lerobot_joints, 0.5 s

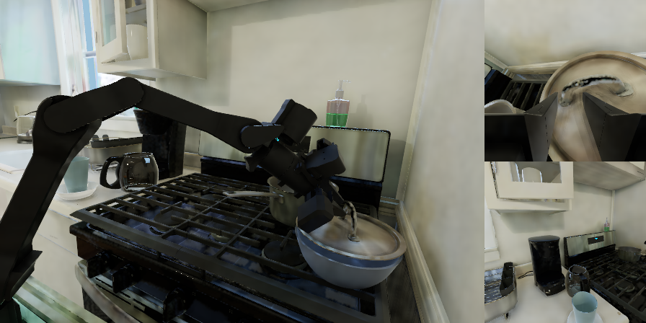R joints -43 117 98 -16 9 37, 408 -422 144, 48 -68 -56, -87 -27 -41, 30. Camera -74 -462 319, 86 47 -21, 49 -87 4
{"j1.pos": -43.3, "j2.pos": 117.1, "j3.pos": 98.4, "j4.pos": -16.2, "j5.pos": 9.4, "j6.pos": 36.5, "grip.pos": 35}

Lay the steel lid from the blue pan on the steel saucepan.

{"j1.pos": -43.6, "j2.pos": 119.2, "j3.pos": 100.2, "j4.pos": -15.8, "j5.pos": 9.0, "j6.pos": 36.3, "grip.pos": 36}
